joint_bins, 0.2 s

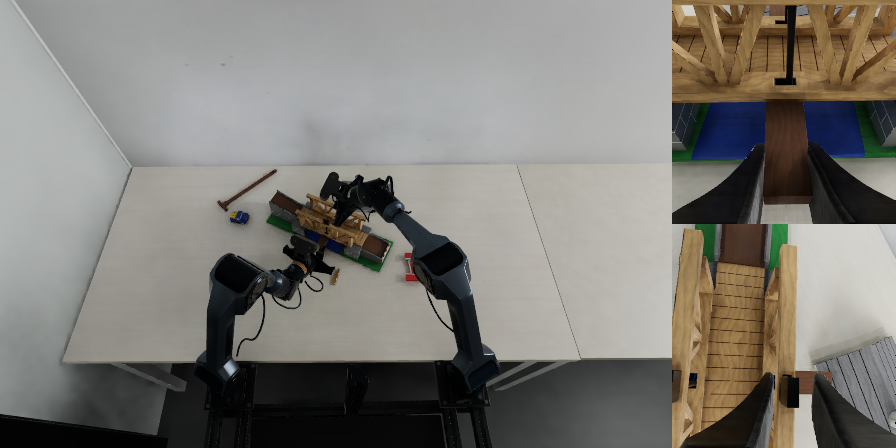R joints 31 126 -108 13 42 -44, 483 13 139, 43 40 -81, 86 -44 24, 23. L joints -33 117 -37 -6 -46 1, 384 73 41, 78 -40 -48, -46 -89 -1, 23. Camera -170 17 1070, 53 0 -85, -1 -100 -1

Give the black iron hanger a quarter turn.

128 129 131 129 124 127 59 128 128 128 128 128 128 0
